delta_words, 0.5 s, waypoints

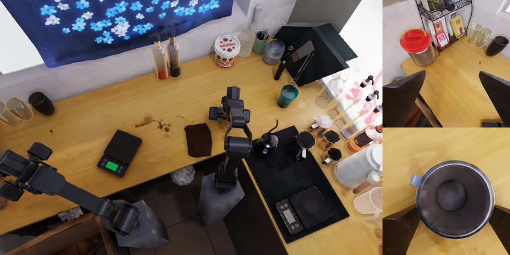R 178 1129 595, 4 94 34, 100 0 -9, 86. L -573 852 255, -72 62 31, 40 1 91, 86. Camera 1143, 0 90 43, 100 0 0

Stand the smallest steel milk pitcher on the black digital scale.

R left 1 up 15 near 10 L right 0
